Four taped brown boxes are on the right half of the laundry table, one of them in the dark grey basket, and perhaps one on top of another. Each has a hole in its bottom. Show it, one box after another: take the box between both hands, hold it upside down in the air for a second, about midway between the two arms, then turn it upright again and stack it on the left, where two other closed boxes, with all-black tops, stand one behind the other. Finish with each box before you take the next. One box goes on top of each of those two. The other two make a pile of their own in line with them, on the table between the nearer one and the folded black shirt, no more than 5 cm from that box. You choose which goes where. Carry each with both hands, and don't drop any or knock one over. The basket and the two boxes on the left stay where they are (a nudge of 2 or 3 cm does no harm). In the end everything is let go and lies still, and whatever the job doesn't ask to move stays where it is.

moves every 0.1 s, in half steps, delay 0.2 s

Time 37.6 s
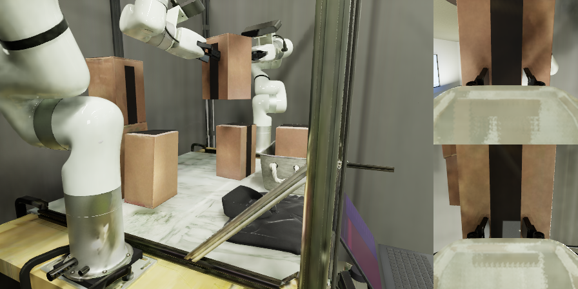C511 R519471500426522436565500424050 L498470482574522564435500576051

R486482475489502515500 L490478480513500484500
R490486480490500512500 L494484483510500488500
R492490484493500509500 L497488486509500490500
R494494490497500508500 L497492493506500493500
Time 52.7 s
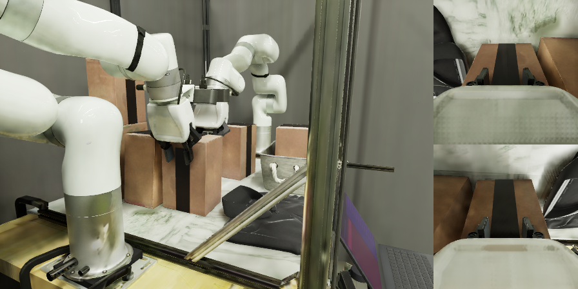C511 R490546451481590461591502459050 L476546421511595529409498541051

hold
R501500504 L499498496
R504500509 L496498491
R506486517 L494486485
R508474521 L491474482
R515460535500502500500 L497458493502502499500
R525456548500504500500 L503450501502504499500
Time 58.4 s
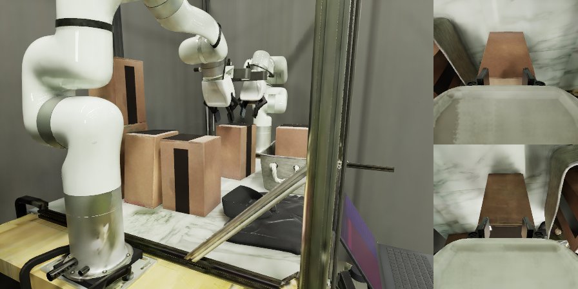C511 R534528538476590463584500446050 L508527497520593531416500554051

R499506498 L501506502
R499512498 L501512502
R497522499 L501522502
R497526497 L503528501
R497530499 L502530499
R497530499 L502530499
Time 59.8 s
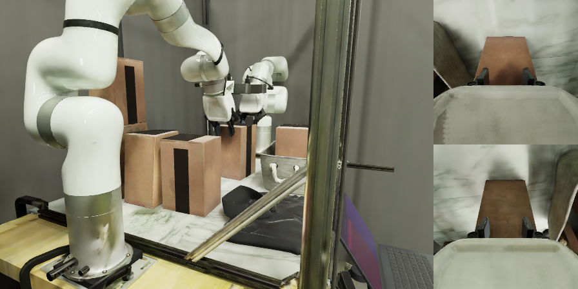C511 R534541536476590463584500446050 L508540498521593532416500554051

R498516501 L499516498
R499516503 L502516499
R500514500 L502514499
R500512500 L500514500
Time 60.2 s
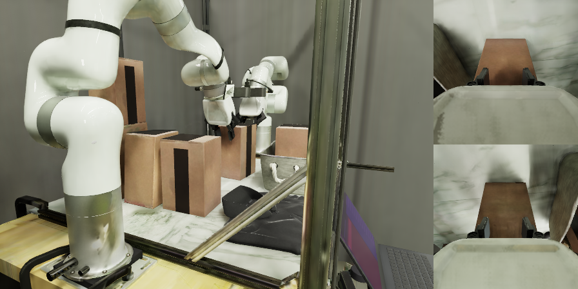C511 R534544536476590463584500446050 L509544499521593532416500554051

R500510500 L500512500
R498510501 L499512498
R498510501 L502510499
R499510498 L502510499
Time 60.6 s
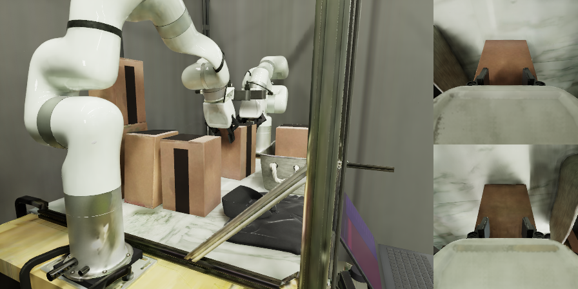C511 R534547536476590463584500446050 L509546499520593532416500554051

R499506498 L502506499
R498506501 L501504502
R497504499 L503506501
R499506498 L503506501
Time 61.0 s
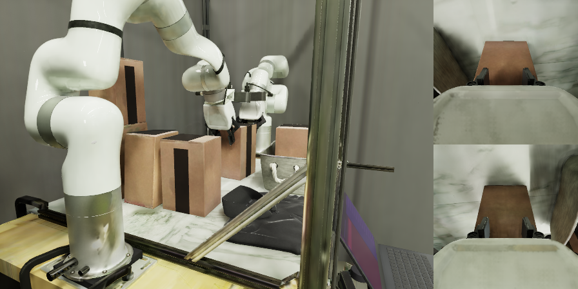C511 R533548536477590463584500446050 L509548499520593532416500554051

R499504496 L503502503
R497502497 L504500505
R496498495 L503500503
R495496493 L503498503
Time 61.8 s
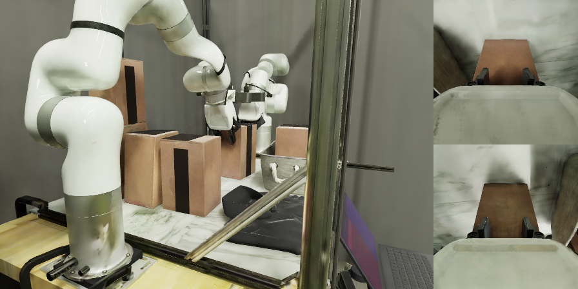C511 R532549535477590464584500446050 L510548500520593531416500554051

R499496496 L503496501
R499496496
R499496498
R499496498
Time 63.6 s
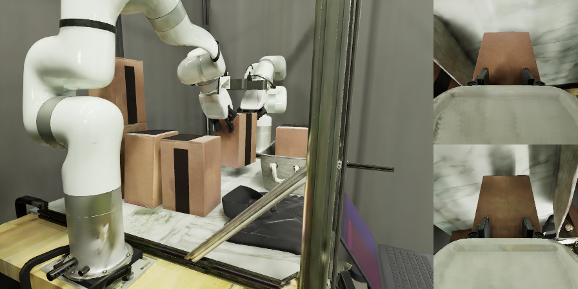C511 R532536531466584458578501438050 L508535501531587539422500562051

R494448474483508513500 L487448488516508485500
R494450472484508515500 L486450486516508485500
R492454473486508514500 L484452487516508485500
R489456472486508514500 L485452484516508485500
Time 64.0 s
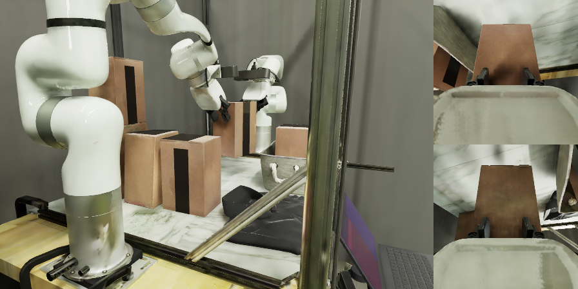C511 R531525526454574451573500432050 L505525498543578546427501568051

R489456472486508514500 L485454482516508485500
R489458472486506514500 L485454482515506484500
R487460471487506516500 L485456482515506484500
R487462471489506515500 L484458480515506484500
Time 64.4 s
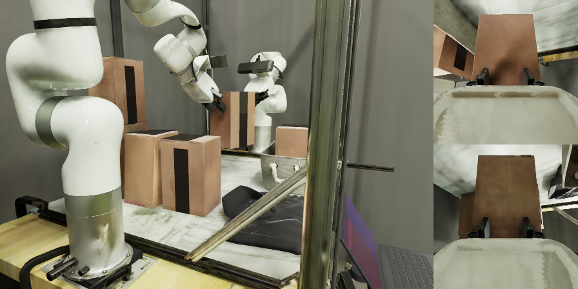C511 R529515520443563447569500427050 L502515495555566551431500573051

R487462471488504513500 L484458480515504484500
R485462472487504516500 L486460480513504484500
R486464473489504515500 L485462478513502484500
R486466473489502515500 L485462478515502484500
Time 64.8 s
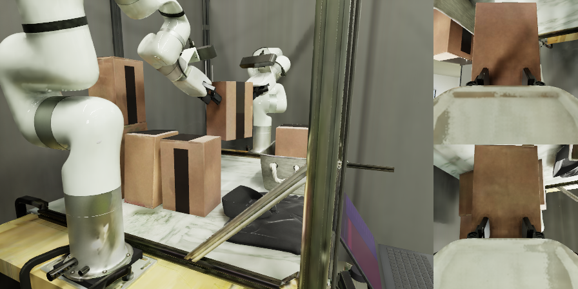C511 R526507514435550443566500425050 L498507491564553555435500576051

R483466472487502516500 L485464478515502484500
R484468474489502515500 L485468478513500484500
R484468474489502515500 L487468477513500484500
R484468474489500515500 L487468477513500484500
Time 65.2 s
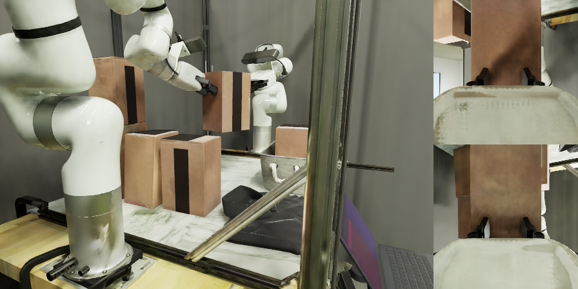C511 R523499508429536440564500424050 L496499486571538559436500577051

R483470477489498515500 L487468477513498484500
R481468479486500514500 L487468477513498484500
R483468479488498513500 L490468478513498484500
R483470479489498515500 L490470478513496484500
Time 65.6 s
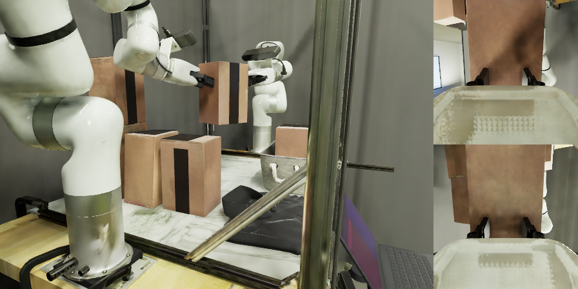C511 R519492503426521437565500424050 L493492481574523563435500576051

R484474485489498515500 L492474479511496485500
R486476486490496512500 L494476483510496488500
R488480490493498509500 L495482487509496490500
R488486492494498507500 L498486490508496493500
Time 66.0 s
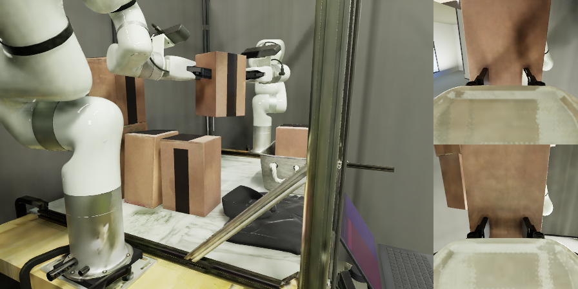C511 R516486499426507433567500426050 L491485477574507566433500575051

R492490495495498504500 L500492494505498496500
R495494498 L500496496
R497496499
hold
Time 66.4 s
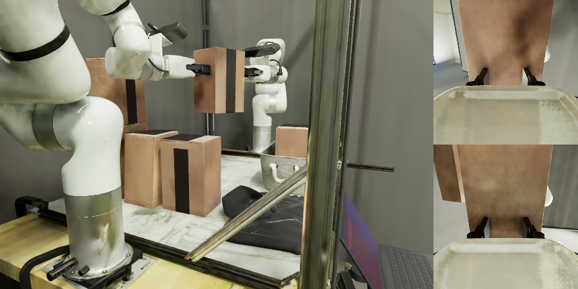C511 R515483497427501432568500427050 L491482475573501568432500573051

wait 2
R498500501484500485500 L500498500483500483500
R498500501465500470500 L500500500466500468500
R496500501451502457500 L500500500452500454500
R498502501440502444500 L500500500439500442500
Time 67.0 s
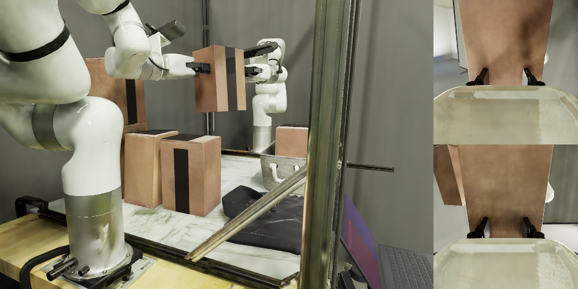C511 R515482497427501431568486428050 L490482475573501568432513572051

R498500501433500436500 L500500500433500436500
R498500501427500432500 L500500500427500432500
R498498501427502432500 L501500502427500432500
R500500500427500432500 L501500502427500432500
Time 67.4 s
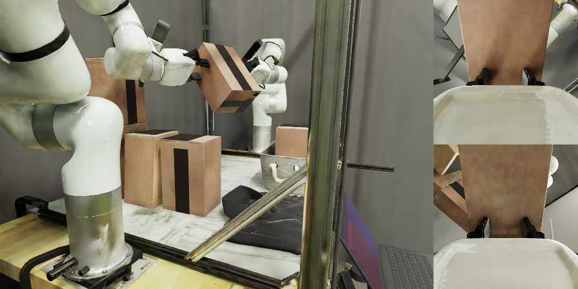C511 R515483497427501431546426450051 L490482475573500568454574549051

R498500501427500432500 L502502499427500432500
R496500501427500432500 L502502499426500430500
R498500501427502432500 L502500499426500430500
R498500501427502432500 L502500499427500432500
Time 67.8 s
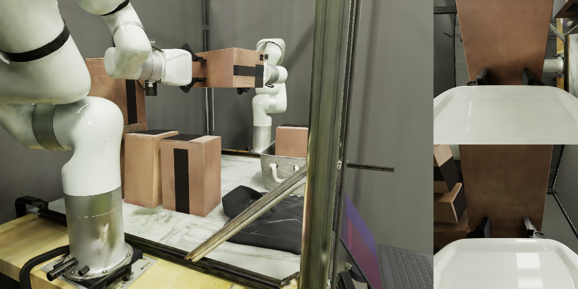C511 R515482496428501431494400505051 L490482475573500569505600495051

R498500501427500432500 L502500499427500432500
R498500501427500434500 L501500502427502432500
R498500501431502437500 L501500502433502436500
R498500501437500441500 L501502502437500441500
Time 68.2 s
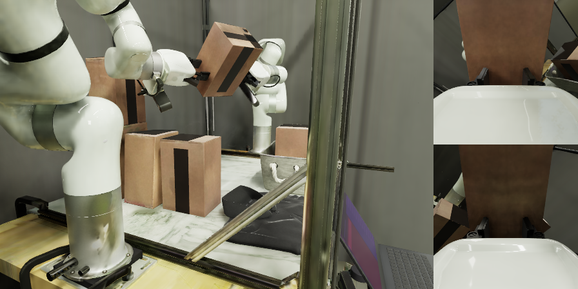C511 R515482497428500431446437556051 L491482475573500569554563443051

R498500501450500453500 L500502500450500453500
R498498501464500467500 L500502500463500465500
R497498499481500484500 L500502500481500484500
hold
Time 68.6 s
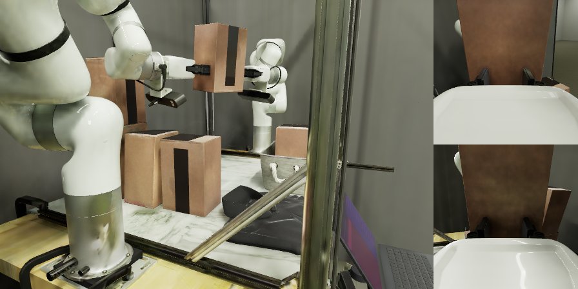C511 R515482497427500431431494572051 L491482475573500568568507427051

hold
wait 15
R498498501517502517500 L501500502516500515500
R498498501534502532500 L501500502533500530500
R500498500548500546500 L502502499548500546500
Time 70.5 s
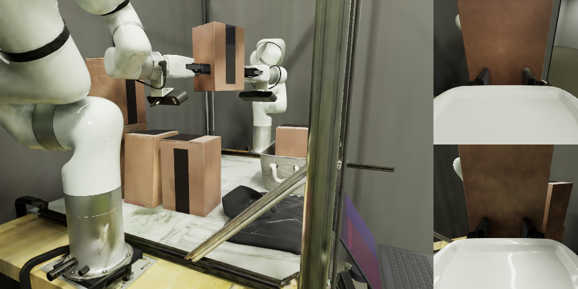C511 R515482497427500431431496573051 L491482475573500568568505427051

R500498500561500558500 L502502499560500556500
R498498501567500564500 L500502500567500562500
R498498501573500566500 L501502502571500569500
R498498501573502568500 L501502502573500568500
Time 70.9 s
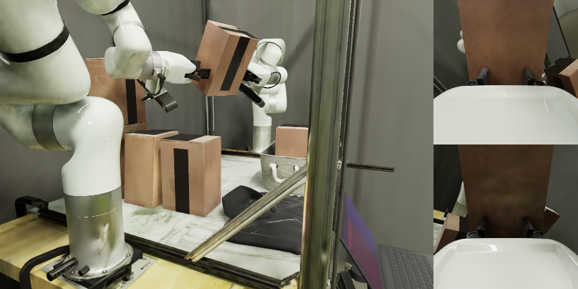C511 R515482497427500431444441559051 L491482475573500568556559441051

R498498501574500570500 L500500500573500568500
R498500501573500568500 L500502500573500568500
R498498501571502569500 L502500499573500568500
R498498501574500570500 L501502502573500568500
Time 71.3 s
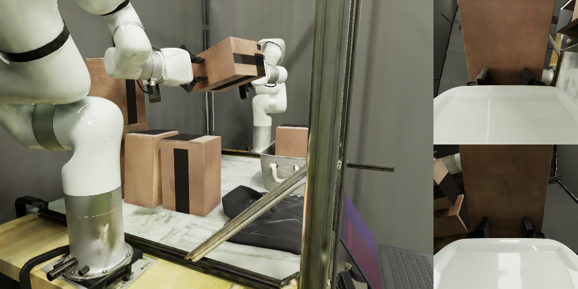C511 R515483497428501431491401508051 L490482475573500569509599491051

R498500501573500568500 L502502499574500570500
R496498501571502569500 L500502500574500570500
R498500501574500570500 L502500499573500568500
R498500501570500565500 L501502502567500564500
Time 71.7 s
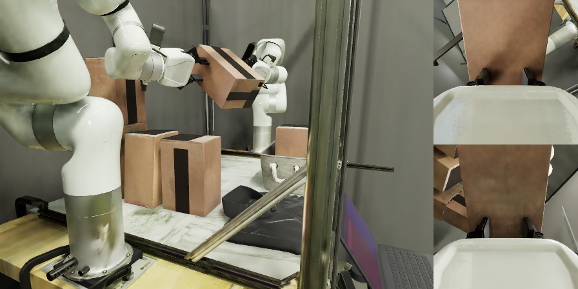C511 R515483497427500431544423453051 L490482475573500568456577547051

R498500501563502559500 L501502502563500559500
R498500501548502546500 L500502500549500545500
R498500501537500535500 L500502500534500534500
R490500497524502512500 L493500498513502523500
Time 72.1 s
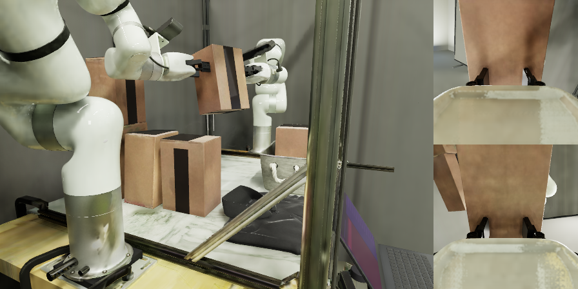C511 R515483497427500432567484428051 L490482475573500568433516572051

R485498493512504491500 L485500495492504514500
R479494489510506488500 L478494493490504512500
R477494490511506485500 L476494492488504513500
R477494490511504485500 L475494490490504512500
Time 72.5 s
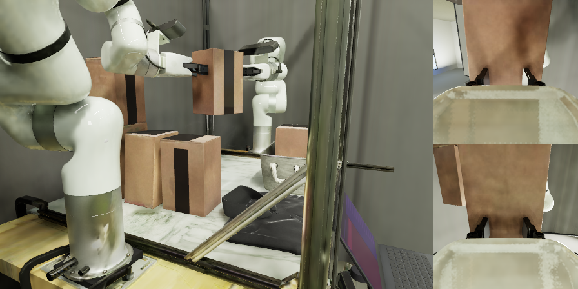C511 R513483496426508433567501426051 L488483474574508567433500574051

R476494488510504488500 L475494490490502514500
R474496488510504488500 L475496490490500514500
R475498490510502488500 L477492490492502512500
R474496488508502488500 L476494488489500511500
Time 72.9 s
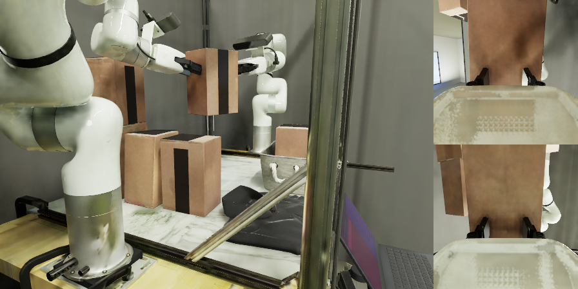C511 R509483493426523436565501424051 L483483472574523563435500576051

R474498488508502488500 L476496488492498512500
R474498488509500490500 L478496487494500511500
R473498491509500490500 L476498488491500510500
R473500491508500488500 L476498488491498510500
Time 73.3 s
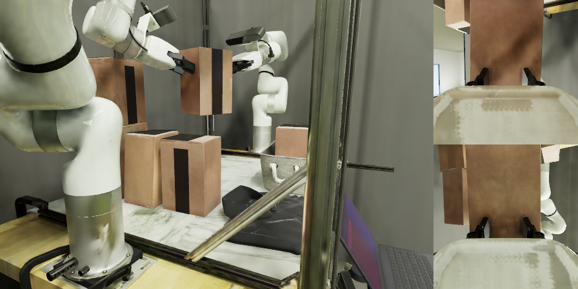C511 R505483491429534439565500424051 L478483469571534561435500576051

R472500489508500488500 L477496485491498510500
R472502489509498490500 L479496484493498509500
R472502489507498491500 L477496485493496509500
R472502489507498491500 L479498484493496509500
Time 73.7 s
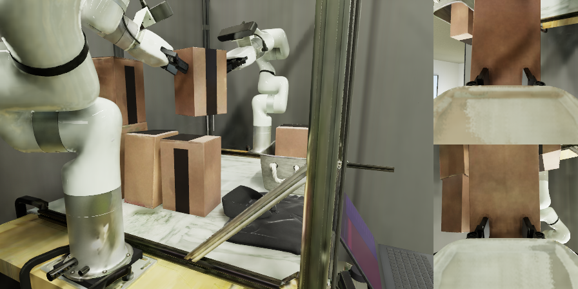C511 R500483489433544440567500425051 L473483466568544559434501575051

R472502489508496493500 L479498484495496508500
R472502489508496493500 L479500484495496508500
R472502489507496491500 L479500484494494507500
R472502489506496493500 L481498484494494507500
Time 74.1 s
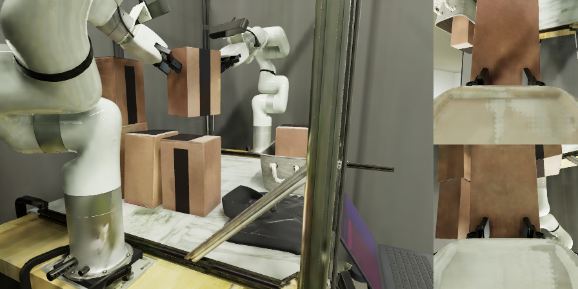C511 R494484486438552441569501428051 L468483462562552558432500573051

R474502488506496493500 L481498484494494507500
R474502488506494493500 L483500483494494507500
R472502489506494493500 L483500483494494507500
R472502489506494493500 L481500484495494504500
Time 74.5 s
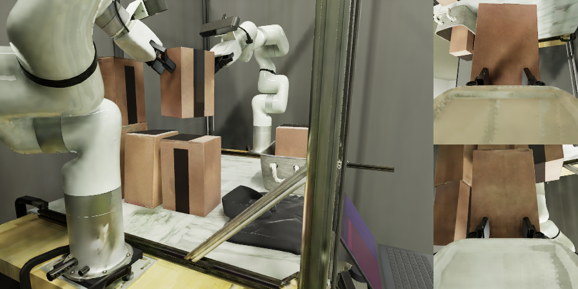C511 R489484484444559442572500431051 L463484458556559558428500570051

R472502489507494495500 L482500486495494504500
R472502489505494496500 L484502485495494504500
R474502488505494496500 L485502482495494504500
R474502488505494496500 L485502482495492504500
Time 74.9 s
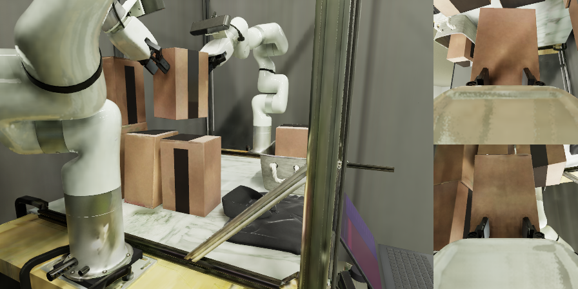C511 R484485482450564442576501435051 L459485455551564558425500566051

R472500489503494497500 L484502485495492504500
R472502489503494497500 L485504484495492504500
R474502488505494496500 L485504484497492503500
R473502487505492496500 L485504482496494501500
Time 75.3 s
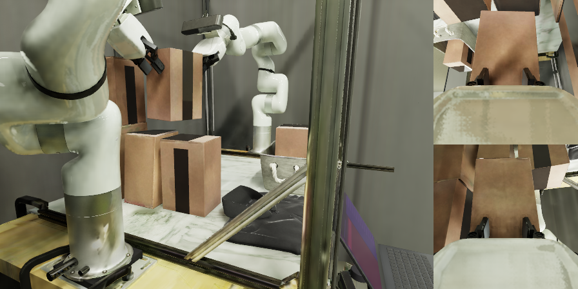C511 R479486480455568442579501439051 L455485451545568558421500561051

R472500487503492497500 L485504482496492501500
R472500489501494497500 L484504485497492503500
R474502488502494499500 L485506484497492503500
R474504488504492499500 L486506486496492501500
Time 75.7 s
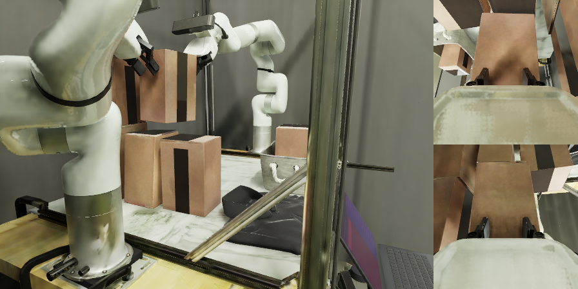C511 R473487478460571442583500444051 L451486447540571559417500556051

R474504488503492497500 L487506483496492501500
R474502488501494497500 L488506485498492501500
R477502490502494499500 L489506487498494501500
R477502491500494500500 L489506489498494501500
